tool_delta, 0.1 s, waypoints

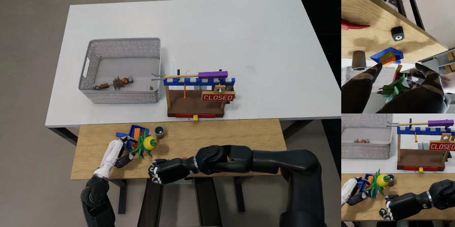R -81 774 180, -59 68 43, -70 -16 -70, 54, tips 2 80 169, 2 149 186, -10 96 122, -27 101 119, -48 106 117. L -157 768 259, 79 49 36, -21 -33 92, 15, tips -4 107 162, -3 144 171, 7 109 114, 24 112 115, 42 111 114. Camera 862, -4 89 45, 100 4 0

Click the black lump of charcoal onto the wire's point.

R511503533502496485498t500499500r500500500 L498501501500500501485t500499500i500499500
